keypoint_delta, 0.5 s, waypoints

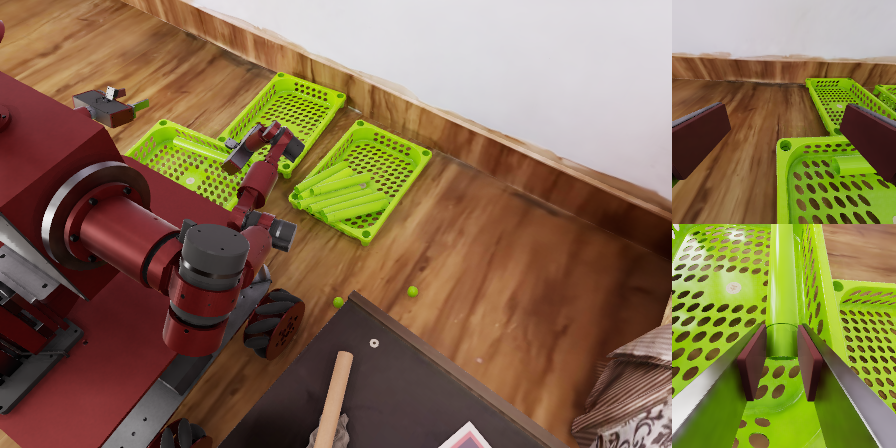R -324 1081 998, -55 76 35, 46 -7 88, 23. L -623 958 1136, 49 33 81, 86 -1 -52, 92. Camera 1229, 0 82 57, 100 0 0

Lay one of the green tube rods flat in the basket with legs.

R501544499506495520484498479 L500500500500500500500500500
